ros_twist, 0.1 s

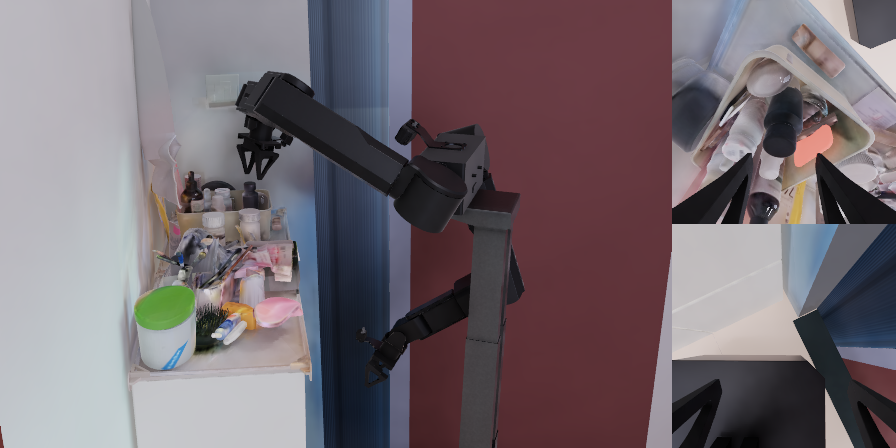R 331 -160 -462, 47 0 -89, 0 -100 0, 99. L 616 -17 151, 17 12 -98, -90 43 -10, 48. Base. Camera -231 1730 716, 32 -88 -34, -94 -34 0

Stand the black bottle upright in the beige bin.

right_twist: {linear: {x: 0.000, y: 0.000, z: 0.000}, angular: {x: 0.00, y: 0.00, z: 0.00}}
right_gripper: {position: 0.099}
left_twist: {linear: {x: -0.049, y: 0.102, z: 0.133}, angular: {x: -0.71, y: -0.03, z: 0.89}}
left_gripper: {position: 0.049}
cmd_vel: {linear: {x: 0.000, y: 0.000}, angular: {z: 0.00}}
